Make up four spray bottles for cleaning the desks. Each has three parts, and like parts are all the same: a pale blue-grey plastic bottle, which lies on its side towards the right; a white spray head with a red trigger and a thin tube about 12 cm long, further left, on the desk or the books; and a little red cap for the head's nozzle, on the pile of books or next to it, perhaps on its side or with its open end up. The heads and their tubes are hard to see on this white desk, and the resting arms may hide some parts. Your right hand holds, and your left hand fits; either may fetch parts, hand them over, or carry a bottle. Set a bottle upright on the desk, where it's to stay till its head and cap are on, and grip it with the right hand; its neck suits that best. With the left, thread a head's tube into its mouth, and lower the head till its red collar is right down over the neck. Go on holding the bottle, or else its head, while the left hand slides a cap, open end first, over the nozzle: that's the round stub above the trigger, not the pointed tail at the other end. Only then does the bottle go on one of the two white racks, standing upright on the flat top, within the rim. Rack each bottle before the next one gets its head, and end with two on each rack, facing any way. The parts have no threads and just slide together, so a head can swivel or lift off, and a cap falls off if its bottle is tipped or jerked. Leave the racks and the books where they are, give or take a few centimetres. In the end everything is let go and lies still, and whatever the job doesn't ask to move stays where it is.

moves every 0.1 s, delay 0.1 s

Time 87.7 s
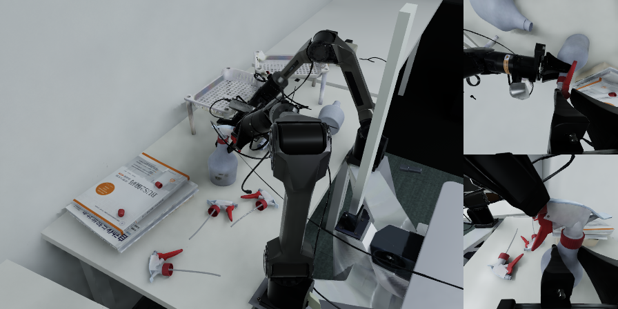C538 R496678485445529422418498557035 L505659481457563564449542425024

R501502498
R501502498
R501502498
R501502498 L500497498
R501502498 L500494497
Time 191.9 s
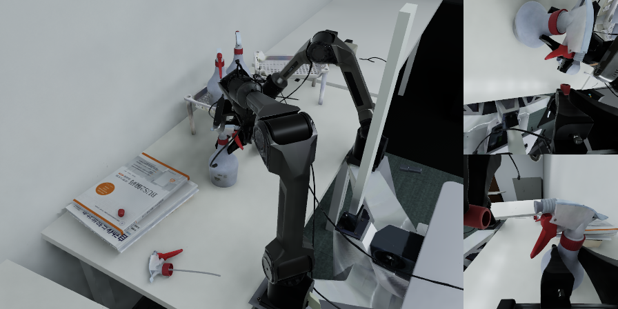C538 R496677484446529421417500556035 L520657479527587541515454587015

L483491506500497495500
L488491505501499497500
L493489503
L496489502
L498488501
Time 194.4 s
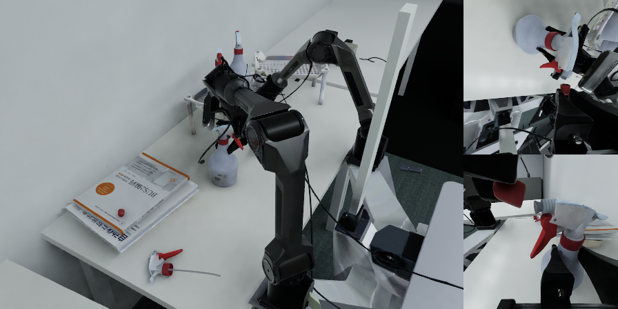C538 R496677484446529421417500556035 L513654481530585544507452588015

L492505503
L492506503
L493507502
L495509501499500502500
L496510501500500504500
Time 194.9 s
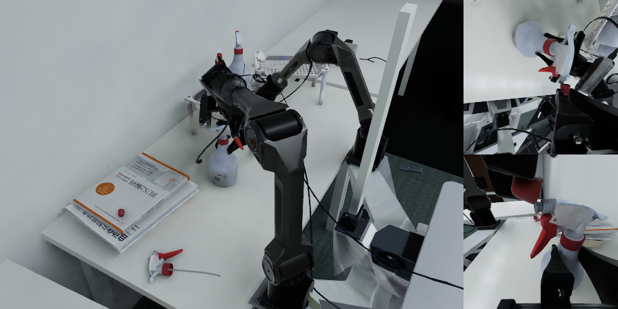C538 R496677484446529421417500556035 L511654481529585545506452587015

L496511501501500507500
L495512501502500510500
L496509501504500515500
L496508502505500518500
L496505503505500519500
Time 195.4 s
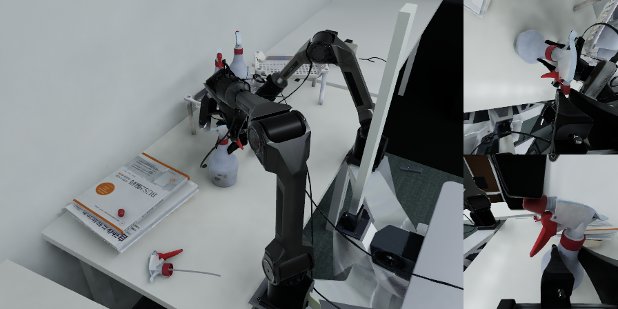C538 R496677484446529421417501556035 L510657481520586547511450586015

L494504503506500519500
L493503503505499516500
L492502504505499515500
L495502503503499510500
L497502503502499506500
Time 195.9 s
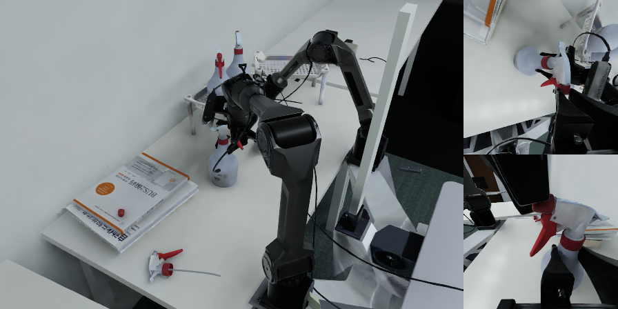C538 R496677484446529421417501556035 L508657482501585553523449583015

L498502502
L499502502
L499502502
L499502502
L499502501
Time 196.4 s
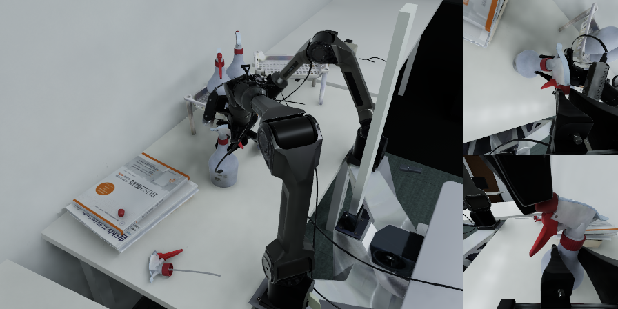C538 R496677484446529421417501556035 L508657482498584554524448582015

hold
hold
hold
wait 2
L500501498501503502500
L501500497502505504500
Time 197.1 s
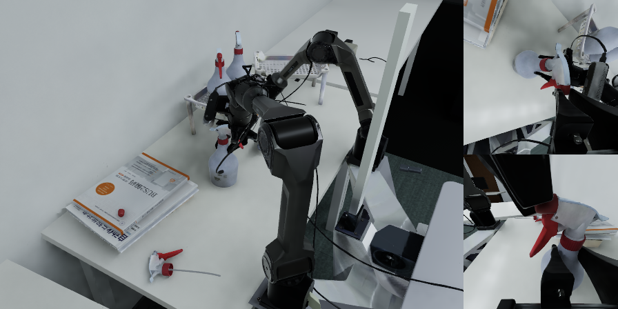C538 R496677484446529421417501556035 L508657482497584555525448582015

L502501496502507506500
L502501496502508506500
L502501496503508506500
L502501497503508506500
L502501498502505503514
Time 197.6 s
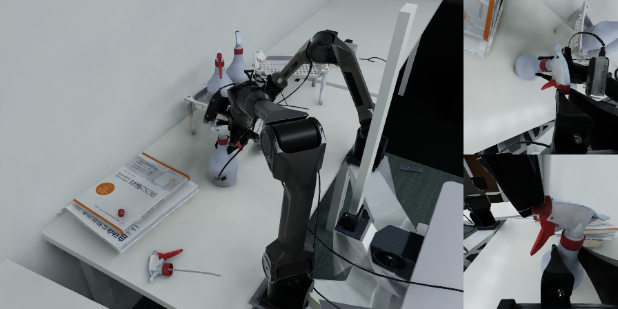C538 R496677484446529421417501556035 L508658481495582557536448577015

L502500499501503501514
L501499500501501499508
L501498500
L501497500
L502497500
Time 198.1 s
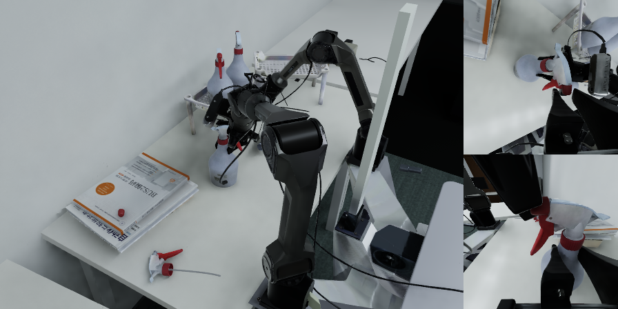C538 R496677484446529421417501556035 L508659480495581558540448576027

L501494499
L500492496
L501490493
L502488490
L506488488
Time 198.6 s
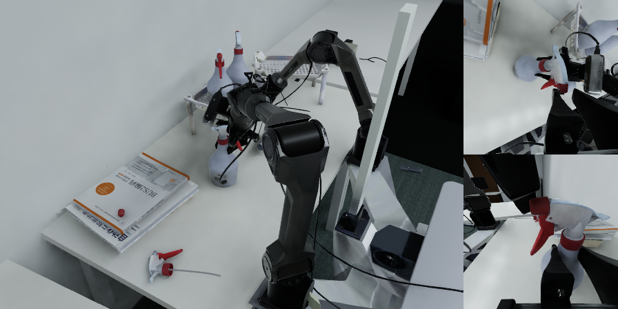C538 R496677484446529421417501556035 L508657479496580559539447575027

L509489487
L507493490
L504499493
L503503495
L503504496497501500500
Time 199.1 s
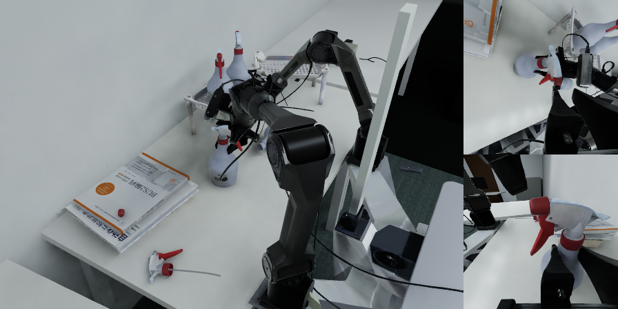C538 R496677484446529421417501556035 L509652476496579561539445574027

L503503497
L503503497
L503502498
L502500499
hold
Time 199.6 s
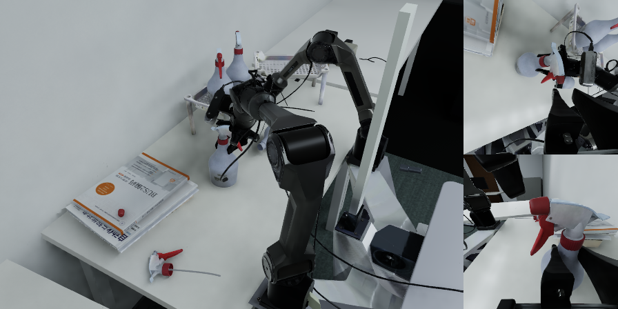C538 R496677484446529421417501556035 L509653476496581559539447575027

hold
hold
hold
L502497497
L504495493
R500501500 L497500479494501501512
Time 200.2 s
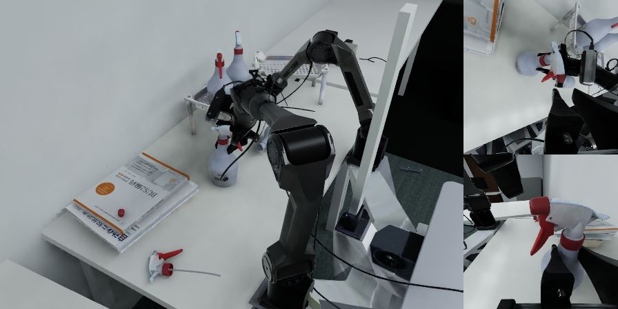C538 R496677484446529421417501556035 L510652475496581559540447575027

R500500500 L489507465487503502512
R501492500 L474522450479504500506
R502485501 L460531441474504499500
R507468505501502500490 L454537438473502497500
R512451509500504502490 L453541437473501494500
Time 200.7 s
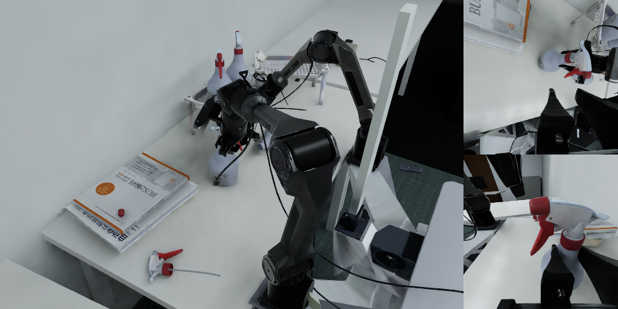C538 R496677485446532422418503558035 L500658456498593537541467585039

R521435519500508504490 L452542437475498492500
R526422525499511506490 L453542436477497491500
R533422535499516507490 L454541436480496490500
R537427541499519507490 L456541435482495490500
R538438547500522507490 L457540434485494490500
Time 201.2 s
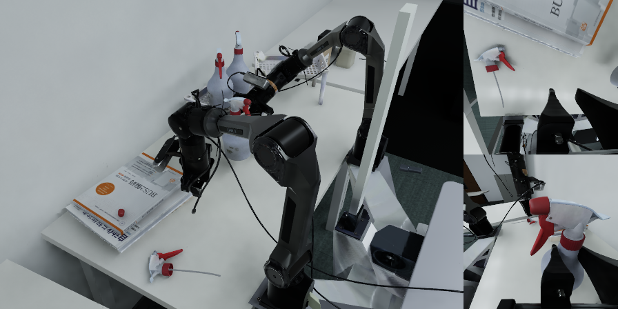C538 R506659497433535435431503572035 L482673433506599510534488593039

R537445549501524506490 L458538433487494490500
R533453550501525506490 L460537434491493491500
R530457550502526506490 L462535435494493493500
R527461550502526506490 L470528449496495495500
R525463550503527506490 L477522463498496497500
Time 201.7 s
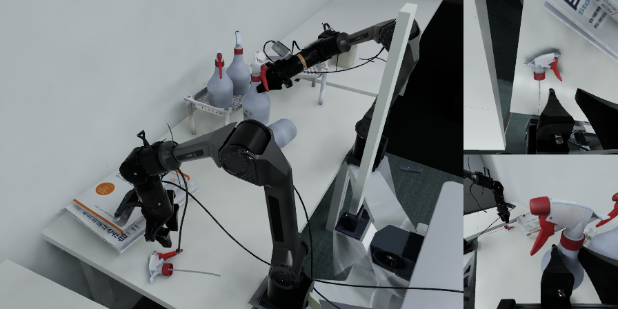C538 R520645522412535467466502594035 L466687406519598497522499598039

R524464551503527506490 L486513480
R524464552503526506490 L492508491
R524465553503525507490 L496504496
R523464554504524507490 L497504498
R520462555505523506490 L497504498
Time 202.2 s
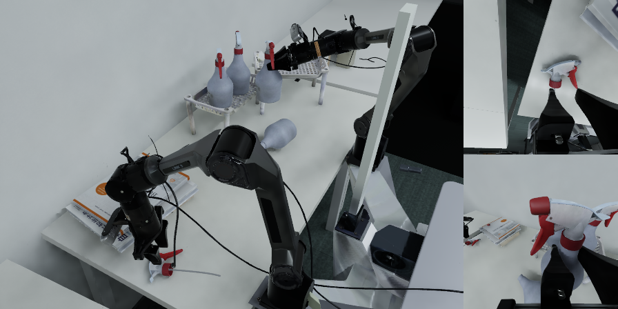C538 R531639547407535507508501600035 L462691399520598496520500598039

R518459555506521506490 L497504498
R515462555506518506490 L498503498
R513467556506516505490 L499502499
R510474557505514504490
R508475559504513505490
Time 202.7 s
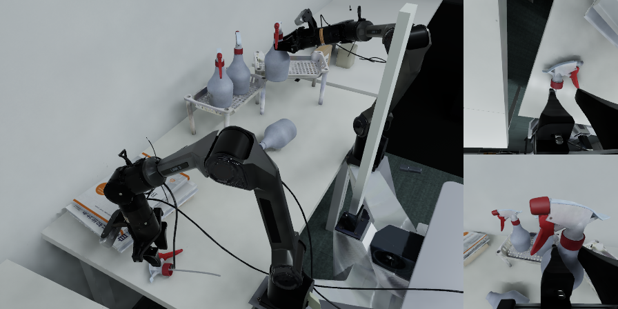C538 R539633573414534537539498592035 L461691399521598496520500598039

R505478559504511505490
R503480558505510505490
R501482555506508505490
R500483553506506504490
R498486545506504504490
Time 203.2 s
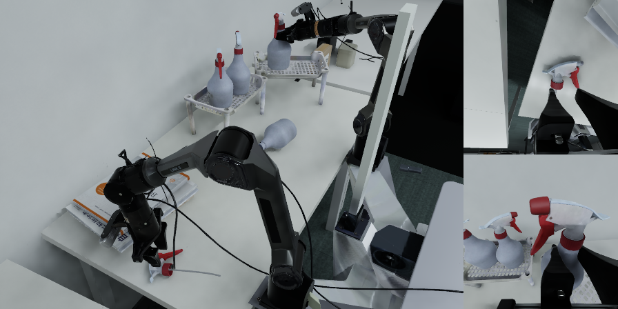C538 R543636602424535554558499582035 L461692399521598496520500598039

R497488538506503505490
R495493525507501505490
R494496517507499505490
R494500508507498504490
R494504502507497504490
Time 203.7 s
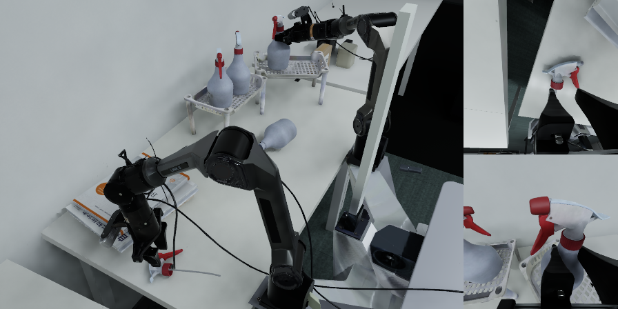C538 R544646614428535559563499578035 L461692399521598496520500598039

R493502498506497505490
R493499497506497505490
R493500497505497504490
R493500496503497503490
R494500496502497502490
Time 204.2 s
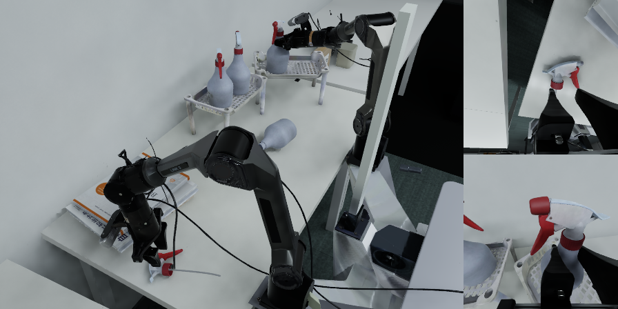C538 R544648615427530561563497577035 L461692399521598496520500598039

R494500497501497501490
R494499497501497501490
R494499497501497501490
R494499497501497501490
R494499497501497501490
R494499497501497501490
R494499497501497501490
R494499497501497501490
R494499497501497501490
R494499497501497501490
R494498497501497501490
R494498497501497501490
R494498497501497501490
R494498497501497501490
R494498497501497501490
R494498497501497501490
R494498497
R494497497501497501490
R494498497
R494497497
R494495497
R494495497
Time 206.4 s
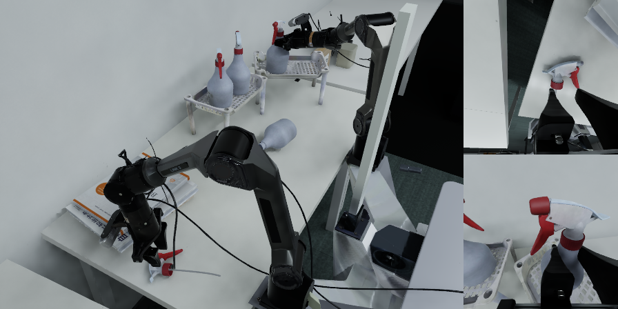C538 R544648615426530561563497578035 L461692399521598496520500598039

R495496497
R495496497
R495495497
R496496498
R497496498
R497496499
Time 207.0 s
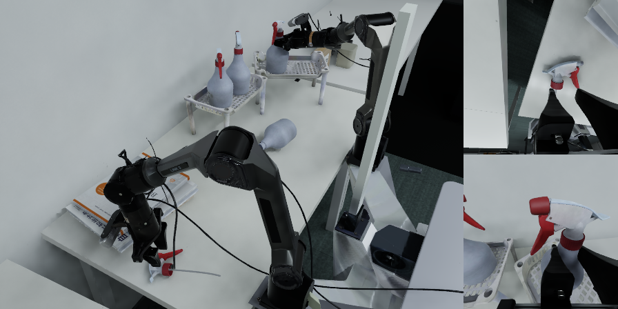C538 R544648614426530560562497579035 L461692399521598496520500598039

R498496499
R498496499
R499497499
R499497499
R499497499
R499497500
R500497500
R500498500
R500498500
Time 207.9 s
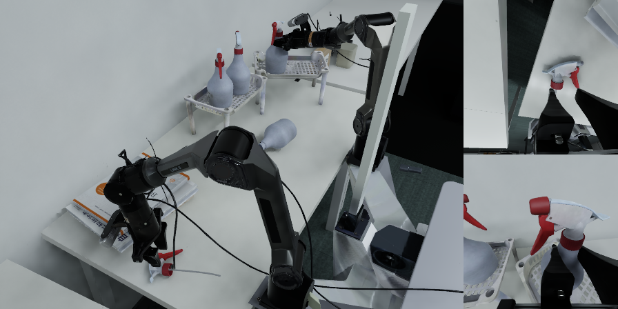C538 R543648614425529559561497579035 L461692399521598496520500598039

R500498500
R500498500
hold
hold
hold
hold
hold
R500500501
R500501501
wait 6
R500501500500501499514
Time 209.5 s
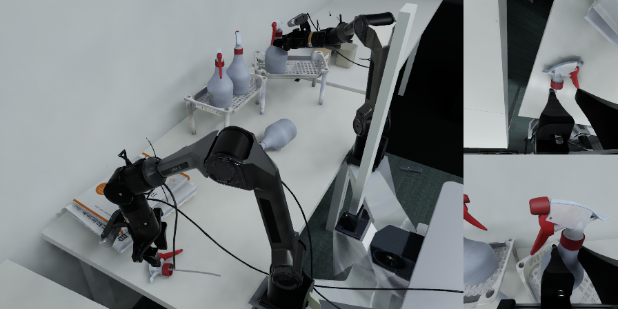C538 R543648614425529559561497579035 L461692399521598496520500598039

hold
hold
R502501501499501499490
R502500502500501500489
R502499501500501500494
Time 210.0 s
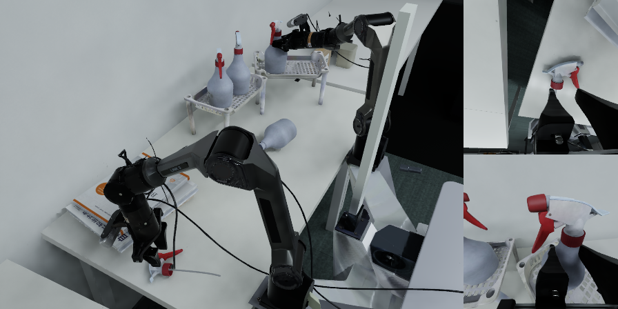C538 R543649614425529559561497579041 L461692399521598496520500598039

hold
hold
hold
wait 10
R499500500500499500516
R499500500500500500516
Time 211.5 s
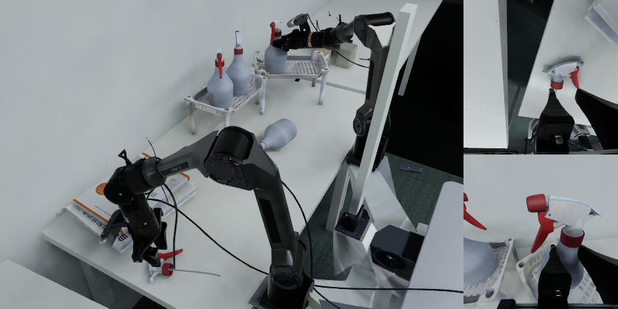C538 R543649614425530559561497579042 L461692399521598496520500598039

R499500500500499500508
hold
hold
hold
hold
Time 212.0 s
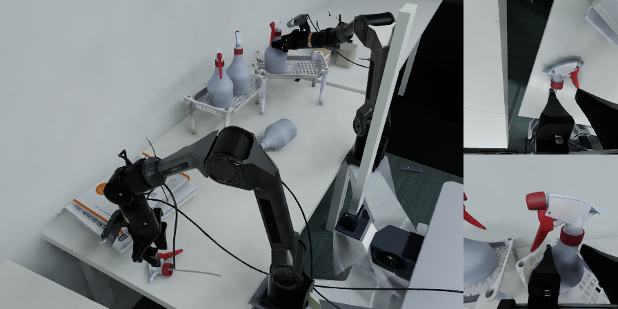C538 R543649614425530559561497579053 L461692399521598496520500598039

R499498500
hold
hold
hold
hold
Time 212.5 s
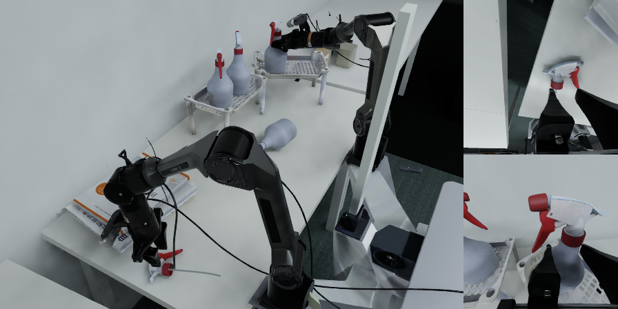C538 R543649614425530559561497579053 L461692399521598496520500598039

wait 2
R504500498 L501506500
R508499495 L503513500
R517497486500500501500 L506525499500500499500
R525494478501500501500 L509533499499500498500
R535489469503500503500 L509531500499500497500
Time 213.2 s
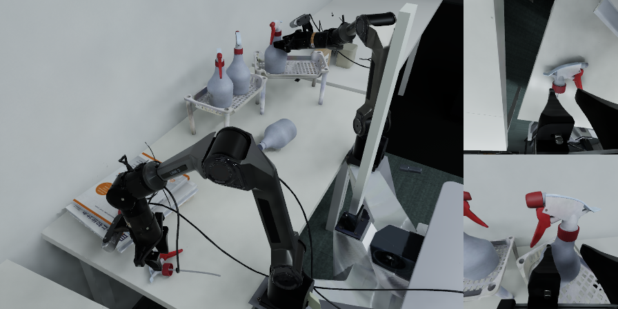C538 R548648611425530559561498579053 L462698398521598495520500598039

R541487464505500505500 L507525500
R525493462504502501511 L504515501
R506499462503504496511 L505513501
R481509462498507491505 L505513501
R467518462494511487500 L505512500
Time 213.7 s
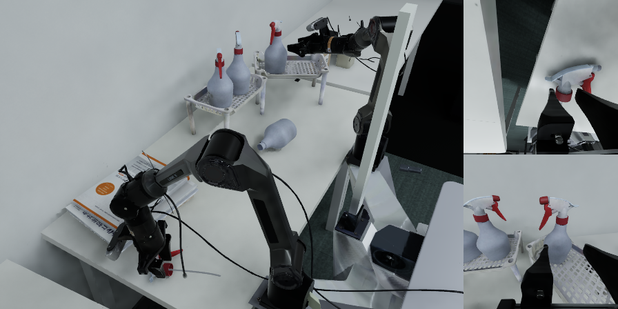C538 R555646596427528562563495577063 L463701398522597495520500598039

R464525458488512484500 L505512500500500498494
R468529453484511483500 L505512500500500498494
R474533444483506477500 L505512500500501498488
R477536437483500472500 L505512499499501498488
R482532438488491467500 L505512499499501498488
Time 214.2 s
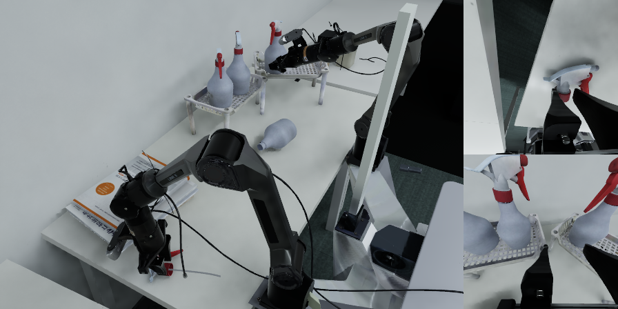C538 R539656578442554561568491572063 L463701398522598497519499598029

R486530438490483465500 L505512499499501498488
R490528441494477464500 L505512499499501498494
R493528444495474464500 L505512498499501498494
R495526448497471466500 L505512498499501498494
R497524450498469467500 L505512499499501498504
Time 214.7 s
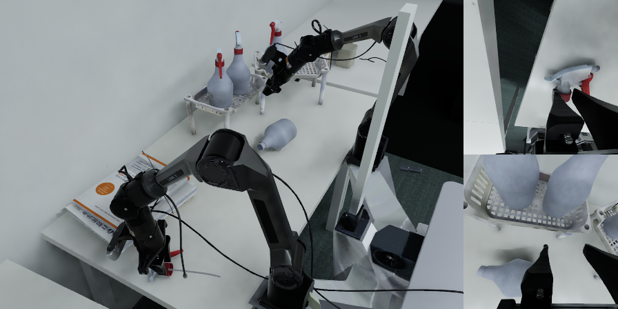C538 R532666554461582542538473588063 L463701398522598497519499598027

R498522451498468469500 L505512499
R499520452499467470500 L505512499
R501519454499466471500 L505512498
R502518455499465472500 L505512498
R503518456499464474500 L505512499
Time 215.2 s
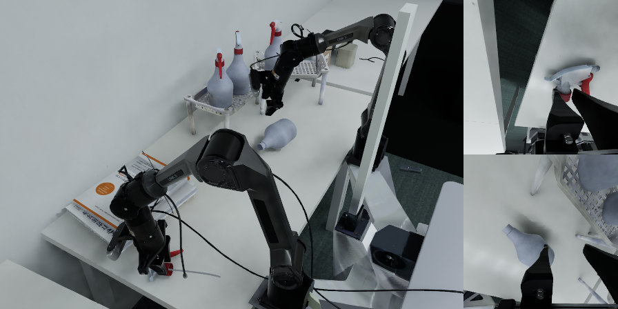C538 R530674535481594528482469593063 L463701398522598497519499598027

R503517457498464474500 L505512499
R504516460498465476500 L505512499
R505514462498466477500 L505512499
R507510472499475483500 L505512499
R507506482499484488500 L505512499
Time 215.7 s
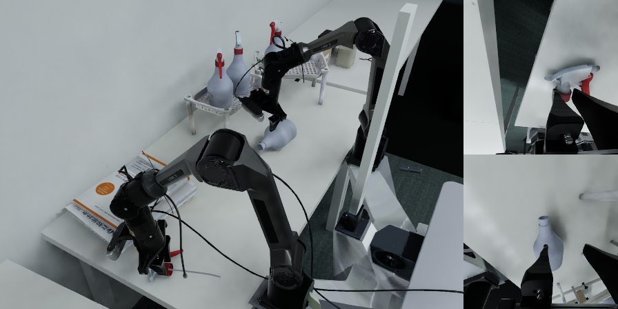C538 R529680518500598522429484569063 L463701398522598497519499598027

R506503490499492493500 L505512498
R506502495499496496500 L505512498
R506501496499498497500 L505512499
R506501497499499497500 L505512499
R506501496499499497500 L505512499
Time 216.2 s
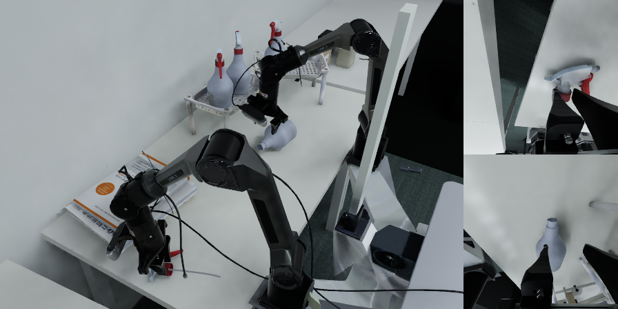C538 R529681517501598522425487564063 L463701398522598497519499598027

R506501496 L505512499
R505501497 L505512499
R504501498 L505512498
R503501499 L505512498
R502501500 L505512499
